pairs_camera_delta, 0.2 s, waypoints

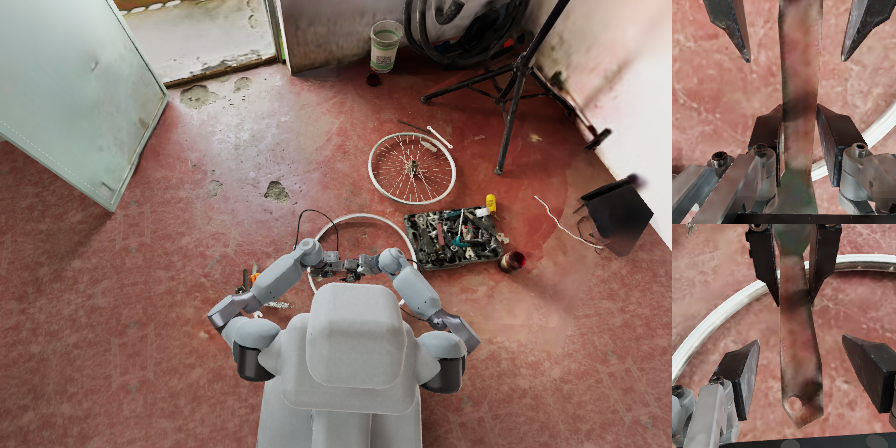R 23 222 1450, -64 27 72, 6 -91 40, 57. L -17 222 1451, 27 40 87, -6 91 -40, 21. Camera 1557, 0 -40 -92

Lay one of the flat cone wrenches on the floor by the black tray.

R: position x=-1 y=-1 z=+2 grip=-40 | L: position x=+0 y=+0 z=+0 grip=-21
